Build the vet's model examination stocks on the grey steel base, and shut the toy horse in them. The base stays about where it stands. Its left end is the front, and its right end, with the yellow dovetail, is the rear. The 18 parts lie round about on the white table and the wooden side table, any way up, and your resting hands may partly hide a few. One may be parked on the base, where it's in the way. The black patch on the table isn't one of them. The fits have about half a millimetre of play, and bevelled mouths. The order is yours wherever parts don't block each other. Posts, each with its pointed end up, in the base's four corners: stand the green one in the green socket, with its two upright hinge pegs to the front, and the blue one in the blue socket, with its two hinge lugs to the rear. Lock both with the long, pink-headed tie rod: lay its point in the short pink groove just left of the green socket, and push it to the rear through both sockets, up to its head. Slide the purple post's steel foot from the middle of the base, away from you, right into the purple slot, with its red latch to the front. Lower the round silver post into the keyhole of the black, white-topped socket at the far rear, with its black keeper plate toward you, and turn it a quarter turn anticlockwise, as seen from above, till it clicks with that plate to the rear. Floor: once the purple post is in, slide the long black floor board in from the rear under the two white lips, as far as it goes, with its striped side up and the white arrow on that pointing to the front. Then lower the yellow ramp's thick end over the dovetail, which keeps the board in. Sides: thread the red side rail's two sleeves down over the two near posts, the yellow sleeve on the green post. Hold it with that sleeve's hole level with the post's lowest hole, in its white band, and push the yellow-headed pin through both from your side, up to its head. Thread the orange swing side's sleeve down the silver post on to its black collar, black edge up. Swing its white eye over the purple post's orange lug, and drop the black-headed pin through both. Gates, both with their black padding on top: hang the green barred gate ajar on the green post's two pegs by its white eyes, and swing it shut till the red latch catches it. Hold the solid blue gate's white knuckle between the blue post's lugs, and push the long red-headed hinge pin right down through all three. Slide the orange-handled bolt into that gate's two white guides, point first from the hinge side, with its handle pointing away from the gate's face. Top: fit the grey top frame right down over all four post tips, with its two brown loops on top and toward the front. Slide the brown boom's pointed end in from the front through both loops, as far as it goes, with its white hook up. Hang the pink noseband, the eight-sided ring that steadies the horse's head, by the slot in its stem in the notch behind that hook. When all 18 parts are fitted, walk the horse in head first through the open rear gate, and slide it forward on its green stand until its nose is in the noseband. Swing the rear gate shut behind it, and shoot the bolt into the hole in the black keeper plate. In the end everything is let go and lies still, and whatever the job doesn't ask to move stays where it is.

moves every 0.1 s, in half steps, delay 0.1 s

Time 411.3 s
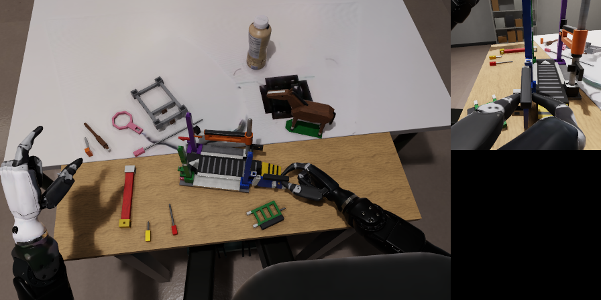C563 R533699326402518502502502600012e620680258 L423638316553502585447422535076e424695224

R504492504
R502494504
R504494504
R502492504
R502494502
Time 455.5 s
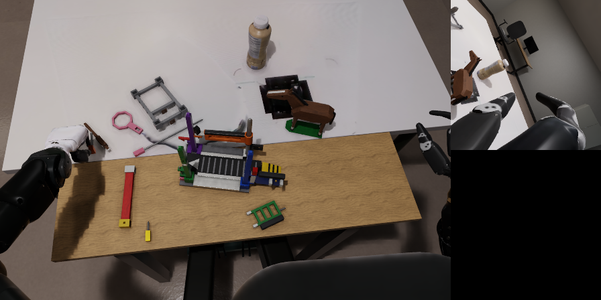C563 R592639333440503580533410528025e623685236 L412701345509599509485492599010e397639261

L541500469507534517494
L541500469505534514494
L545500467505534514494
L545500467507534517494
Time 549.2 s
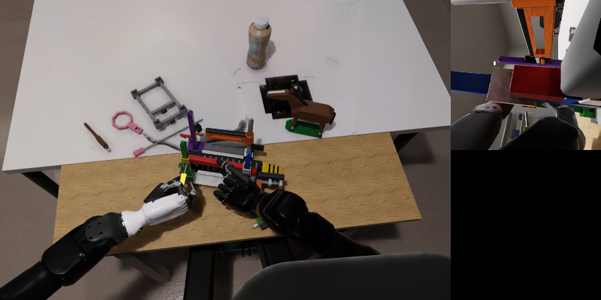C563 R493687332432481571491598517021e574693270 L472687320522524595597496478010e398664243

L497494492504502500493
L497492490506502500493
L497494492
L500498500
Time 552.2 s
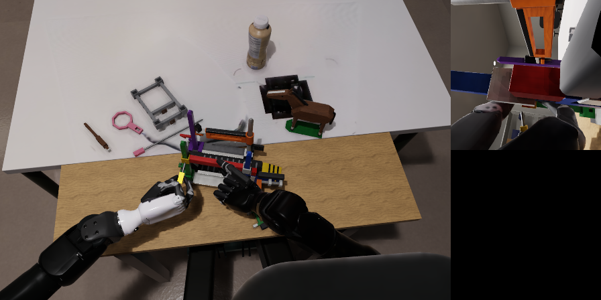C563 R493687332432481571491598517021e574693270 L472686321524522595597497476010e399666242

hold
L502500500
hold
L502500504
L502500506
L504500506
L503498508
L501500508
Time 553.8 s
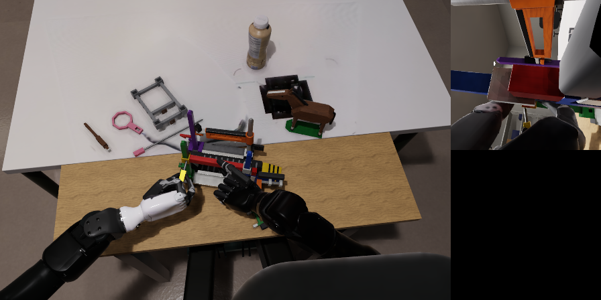C563 R493687333432481571491598517021e574693270 L473687323525522594597497475010e400667244

L501500512
L500500500
L500500500500500500493
hold
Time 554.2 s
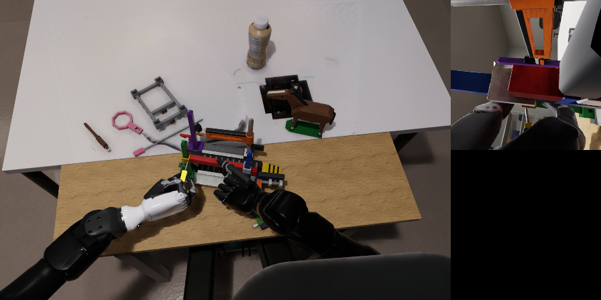C563 R493687333432481571491598517021e574693270 L473688323525523594597497475010e400667244

hold
R500498500 L498498504
L498498504
hold
hold
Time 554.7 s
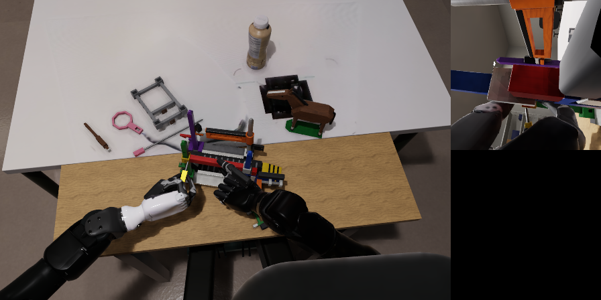C563 R493687333432482571491598517021e574693270 L473688323526523594597497474010e400667244

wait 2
L496496502500498498493
L494492504502496498493
L496494506
L497494510
L497494512
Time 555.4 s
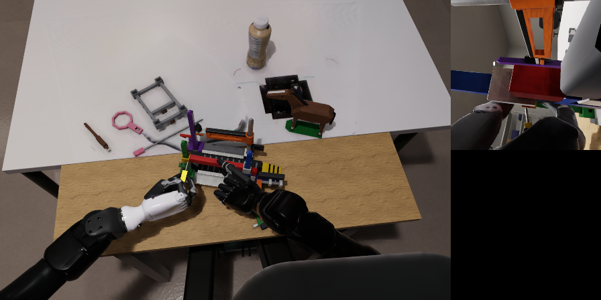C563 R493687333432482571491598517021e574693270 L473688323525523594597496475010e400667244

L497494514
L497494516
L497494518
L500500500500500500493
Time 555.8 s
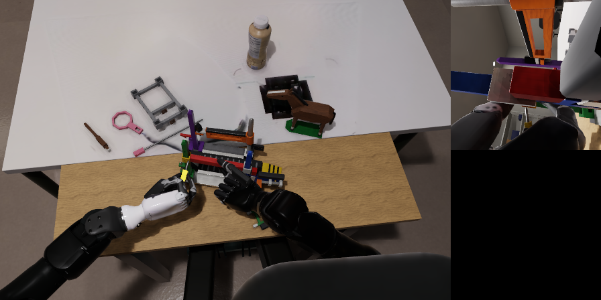C563 R493687333432482571491598517021e574693270 L473688323526523594596497474010e400667245

L500500500
hold
hold
R498498500
R496498502
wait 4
L496498502500498500493
L494496502502494500493
L496496504
L498496506
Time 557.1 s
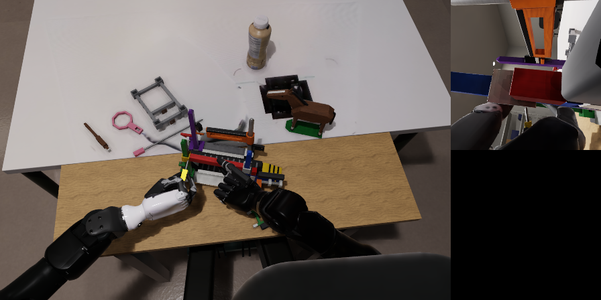C563 R493687333432482571491598517021e574693271 L473687323524522594597496476010e401667245

L499496508
L499498510
L497496512
L499498512
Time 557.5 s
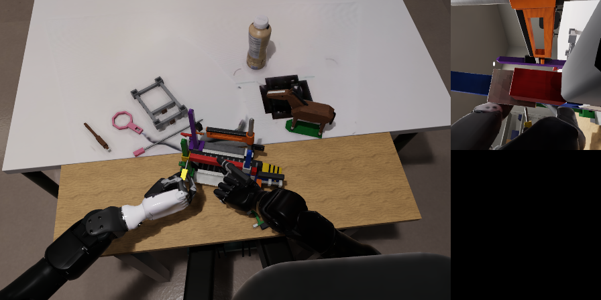C563 R493687333432482571491598517021e573693271 L473687324525522594597496476010e401667245

L499498512
L500500500500500500493
L500500500
hold
hold
R500500500
R502500502
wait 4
L498500502
L494498502
L496498504
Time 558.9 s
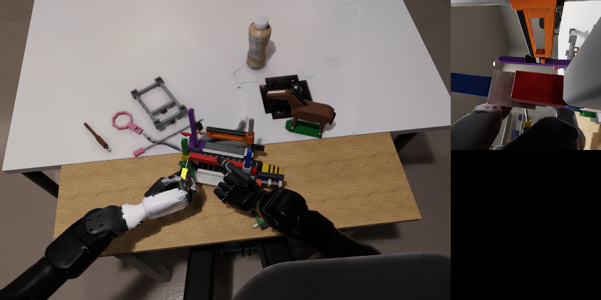C563 R493687333432481571491598517021e574693271 L473687324525522594597496475010e401667245

L498498506
L499498508
L499498510
L497498510
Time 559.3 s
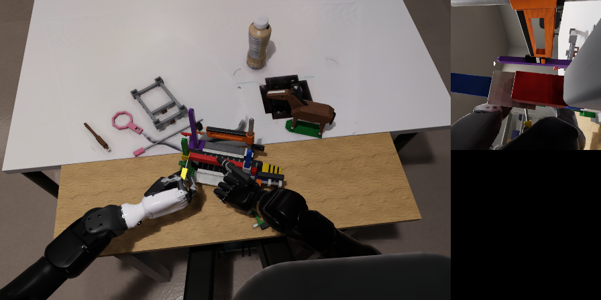C563 R493687334432481571491598517021e574693271 L473687324525522594597496475010e401667245

L497498508
L497498508
L497498508
L497498508
L497498508
L497498508
L497498508
R500502502 L498498504
R500502504 L496498502
L496498502
L496498502
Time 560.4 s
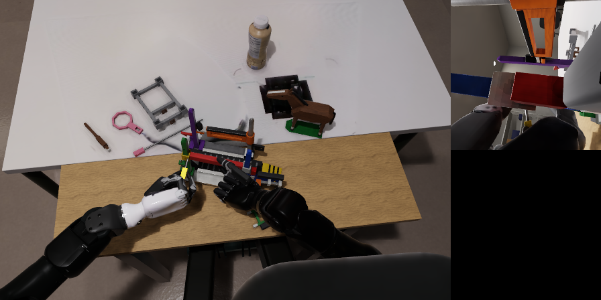C563 R493687334432481571491598517021e574693271 L473687324525522594597496475010e401667245

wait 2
L498498496
L497498490
L497500488
L499502490
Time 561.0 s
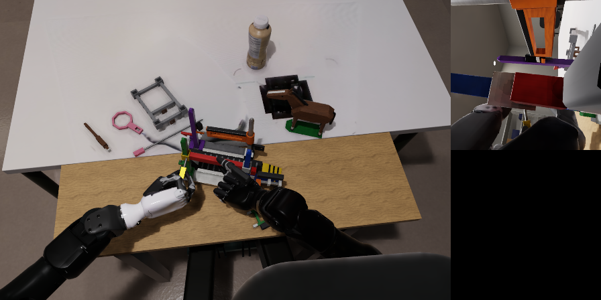C563 R493687334432481570491598517021e574693271 L472686324523522595597496477010e400667245

L503504490
L503504492
L503506492
L505504492
L504504494
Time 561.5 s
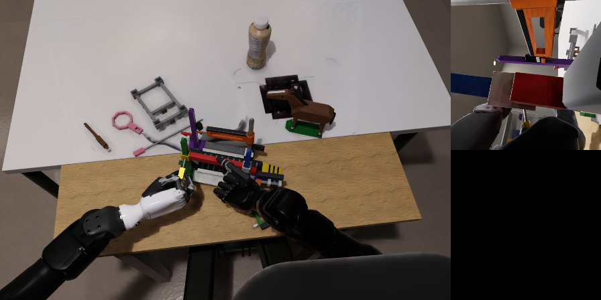C563 R493687334431481570491598517021e574693271 L472686324523522595597496477010e400666244

L502502496
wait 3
L499500492502502500493
L497500488502504498493
L495500486500506498493
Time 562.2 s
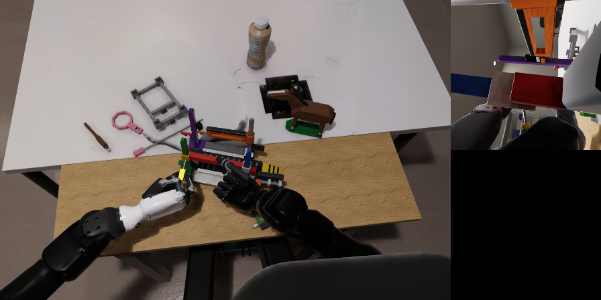C563 R493687334431481570491598517021e574693271 L472686322525521594597496475010e400666243

L493500487
L496500498
L500500506
L503498512
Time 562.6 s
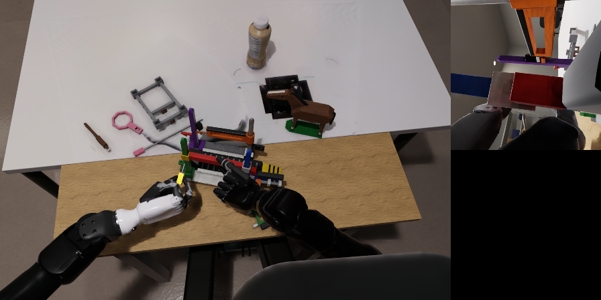C563 R493687334431481570491598517021e574693271 L471687321527521594596496473010e399666242

L503498514e512514505
L503498508e510514503
L502500504
L500504502
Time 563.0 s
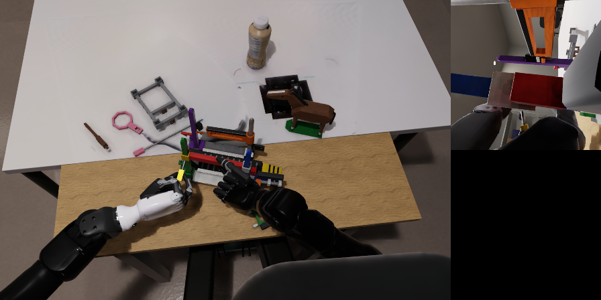C563 R493687334431481570491598517021e574693271 L471686322527520594596496473010e400667243

hold
hold
hold
L502502502500504500493
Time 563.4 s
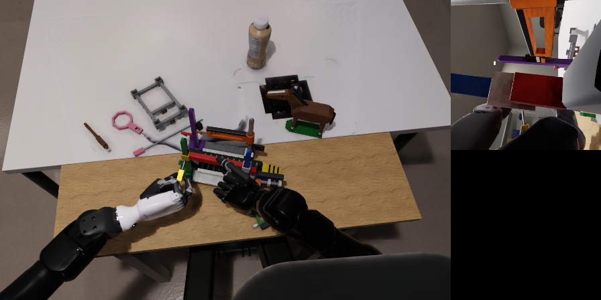C563 R493687334431481570491598517021e574693271 L471686322528521594596496473010e400667243

L502502504500508500493
L501500508
L503496510
L506496506
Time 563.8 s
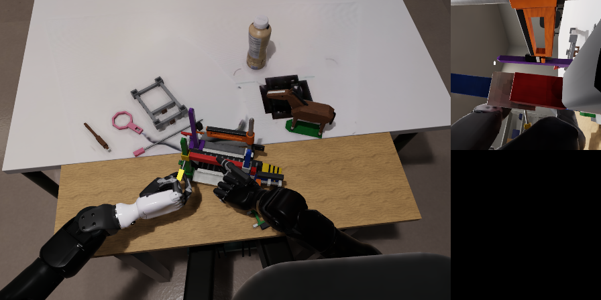C563 R493687334431481570491598517021e574693271 L471687324529521593596497471010e401667244

L504498506
L504498504
L504498506
L504500504
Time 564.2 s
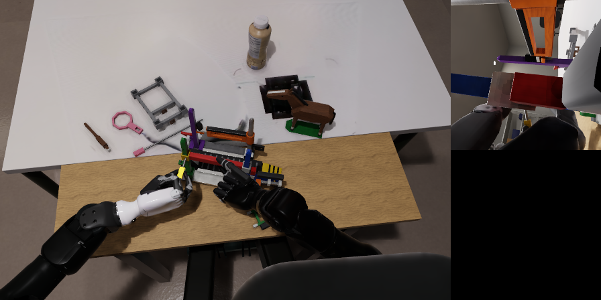C563 R493687334431481570491598517021e574693271 L472687325530521593595497470010e401668245

L502502504
L502504502
L502506502
L500500500
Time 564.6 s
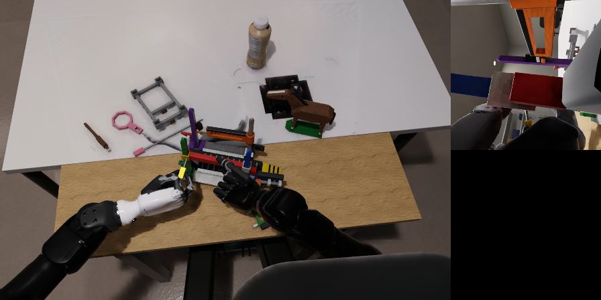C563 R493687334432481570491598517021e574693271 L472687325531521593595496469010e401668245

L500500500
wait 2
R502498498
R502496496
R504498496
R502498496
R502500496
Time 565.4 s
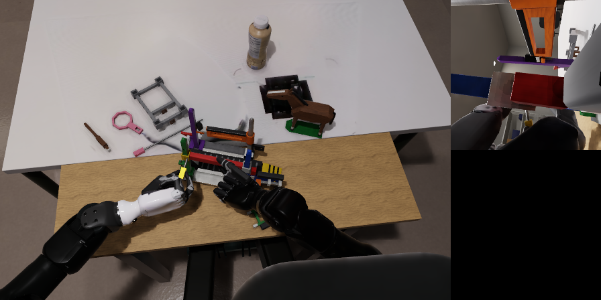C563 R493687334432482571491598517021e574693271 L472687325531521593595496469010e401668245

R502500496
hold
R502498496
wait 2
L498500500
L500500504
L502500506
L501500510
